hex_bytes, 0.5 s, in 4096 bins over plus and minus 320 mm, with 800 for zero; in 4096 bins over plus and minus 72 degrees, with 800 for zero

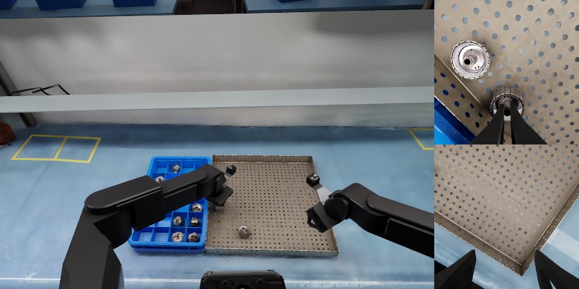R 272 703 435, -17 94 29, 86 -1 51, 60. L -17 803 565, 11 98 13, 78 -1 -62, 6. Camera 843, -2 68 73, 100 3 0

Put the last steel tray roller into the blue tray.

8008008008008008006598038037FF8037FE803CCE
